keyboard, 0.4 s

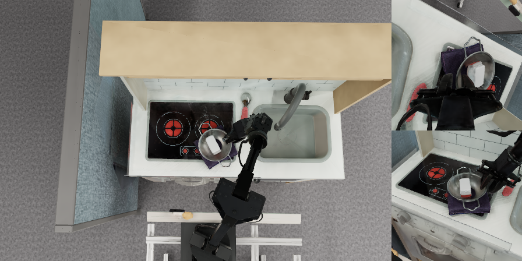R 99 999 162, -44 88 -15, -84 -47 -29, 19. Camera 1120, -1 98 19, 100 1 0

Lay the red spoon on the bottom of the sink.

> d25 r1 w34 i3 e15 l15 z22
